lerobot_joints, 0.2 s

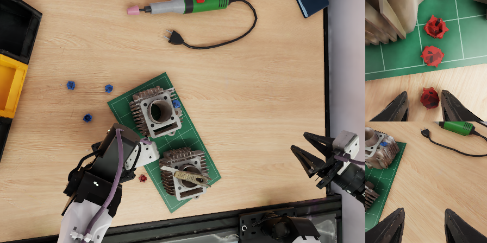R joints -11 54 50 -49 -36 -37, 254 -253 219, 60 48 -64, 63 -78 1, 41. L joints -29 90 39 -20 16 37, 236 118 20, 14 -38 -91, -94 -34 0, 31. Camera 306 207 714, 0 -33 -94, -2 -94 33
{"right_j1.pos": -10.7, "right_j2.pos": 53.9, "right_j3.pos": 49.8, "right_j4.pos": -48.5, "right_j5.pos": -35.6, "right_j6.pos": -37.5, "right_grip.pos": 44, "left_j1.pos": -29.1, "left_j2.pos": 89.8, "left_j3.pos": 38.9, "left_j4.pos": -20.3, "left_j5.pos": 15.7, "left_j6.pos": 37.3, "left_grip.pos": 34}

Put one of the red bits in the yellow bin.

{"right_j1.pos": -10.7, "right_j2.pos": 53.9, "right_j3.pos": 49.8, "right_j4.pos": -48.5, "right_j5.pos": -35.7, "right_j6.pos": -37.5, "right_grip.pos": 45, "left_j1.pos": -29.3, "left_j2.pos": 89.5, "left_j3.pos": 37.3, "left_j4.pos": -19.3, "left_j5.pos": 15.7, "left_j6.pos": 36.7, "left_grip.pos": 26}
